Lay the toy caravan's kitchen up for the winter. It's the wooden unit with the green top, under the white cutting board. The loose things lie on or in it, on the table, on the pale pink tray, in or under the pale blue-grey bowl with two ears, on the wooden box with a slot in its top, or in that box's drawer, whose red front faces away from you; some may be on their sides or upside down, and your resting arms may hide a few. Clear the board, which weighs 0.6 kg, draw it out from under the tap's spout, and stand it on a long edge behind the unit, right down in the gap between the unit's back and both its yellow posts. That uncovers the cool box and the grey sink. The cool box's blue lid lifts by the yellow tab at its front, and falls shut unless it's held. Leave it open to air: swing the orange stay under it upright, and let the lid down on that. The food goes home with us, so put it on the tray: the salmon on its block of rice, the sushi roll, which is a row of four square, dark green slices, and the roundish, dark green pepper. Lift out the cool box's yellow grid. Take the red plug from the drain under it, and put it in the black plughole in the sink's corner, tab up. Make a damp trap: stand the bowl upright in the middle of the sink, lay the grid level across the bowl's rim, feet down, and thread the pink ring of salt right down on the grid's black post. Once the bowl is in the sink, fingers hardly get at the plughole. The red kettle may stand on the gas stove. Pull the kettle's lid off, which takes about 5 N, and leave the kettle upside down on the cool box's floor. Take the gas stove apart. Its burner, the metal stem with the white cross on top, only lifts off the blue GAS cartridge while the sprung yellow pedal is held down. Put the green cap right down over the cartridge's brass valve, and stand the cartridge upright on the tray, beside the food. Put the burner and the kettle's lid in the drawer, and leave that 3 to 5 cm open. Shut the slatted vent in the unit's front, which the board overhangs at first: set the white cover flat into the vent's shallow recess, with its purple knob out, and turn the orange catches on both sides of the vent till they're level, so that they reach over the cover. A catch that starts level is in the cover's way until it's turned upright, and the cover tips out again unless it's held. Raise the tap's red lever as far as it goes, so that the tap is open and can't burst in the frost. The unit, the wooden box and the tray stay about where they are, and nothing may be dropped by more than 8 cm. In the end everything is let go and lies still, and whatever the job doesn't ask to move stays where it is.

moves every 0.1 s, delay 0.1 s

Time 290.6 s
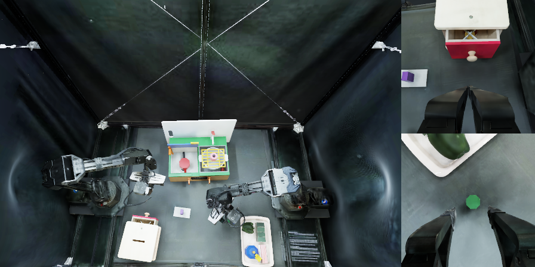C565 R543803276542584466436501423040 L447770298493583445599500488000

R508515490
R504509493
R502504495
R501501496
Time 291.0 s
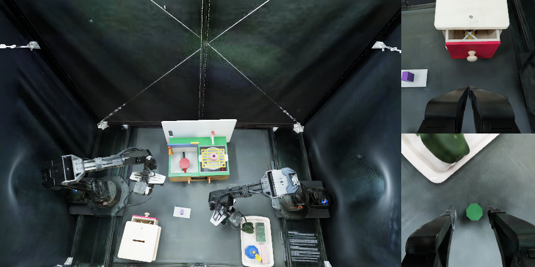C565 R545807274542584466435501424040 L447770298493583445599500488000

R501501497
R501501497
R500500497
R500500497
R500500497
R500500497
R500500497
R500500497
R500500497
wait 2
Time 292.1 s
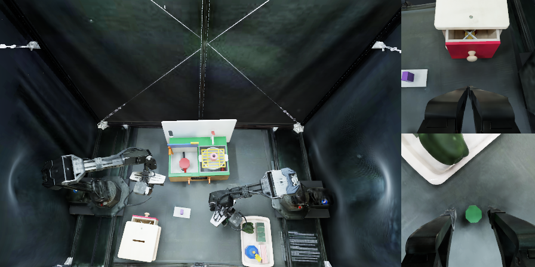C565 R545807274542584466435501424040 L447770298493583445599500488000

hold
hold
R500500499500500500460
R500500500500500500460
R500500500500500500475
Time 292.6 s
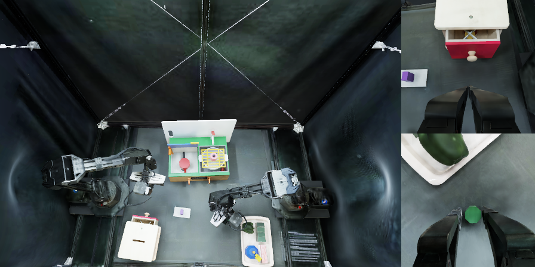C565 R545807273542584466435501424022 L447770298493583445599500488000

R500500500500500500481
R500500500500500500481
R500500500500500500481
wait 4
R500491500
R500483500
R504468492500501500490
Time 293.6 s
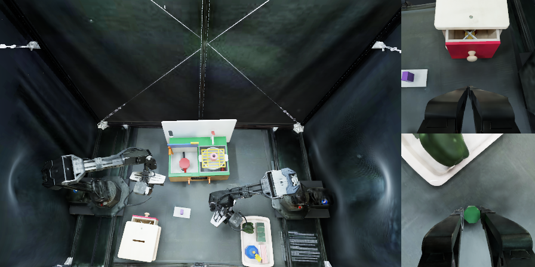C565 R546806273543583466436502423019 L447770298493583445599500488000

R506456485
R516453469500503502490
R525455456500505502490
R533457448500505501490
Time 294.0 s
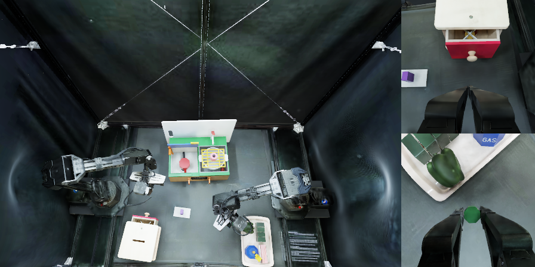C565 R549794266541584465433502426019 L447770298493583445599500488000

R535458446499505500490
R533462450499505501490
R532467454499504500490
R525483465499503500490
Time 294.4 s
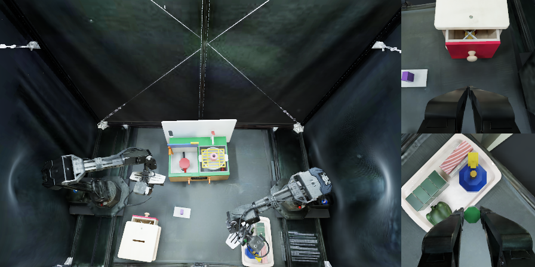C565 R562779246539584462429501430019 L447770298493583445599500488000

R520499475500503500490
R511508486
R507511492
R503507497
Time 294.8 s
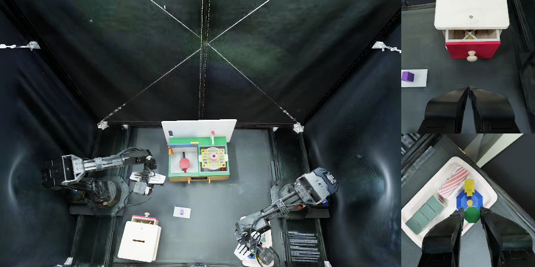C565 R567780239538584462428501431019 L447770298493583445599500488000

R502503499
hold
hold
hold
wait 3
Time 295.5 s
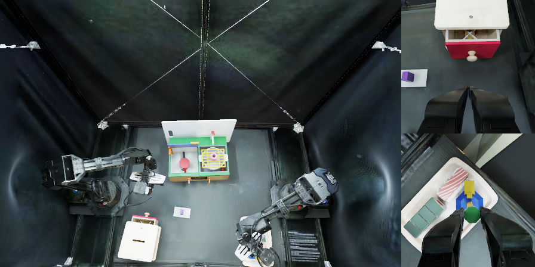C565 R568781239537584461427501431019 L447770298493583445599500488000

R501503499
R502506498
R502509498
R502510498
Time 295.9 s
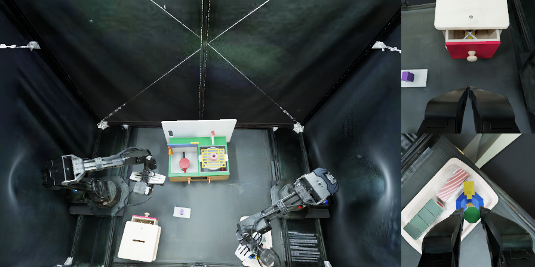C565 R568782238537584461427501432019 L447770298493583445599500488000

R503510498
R503511499
R502510498
R502509498
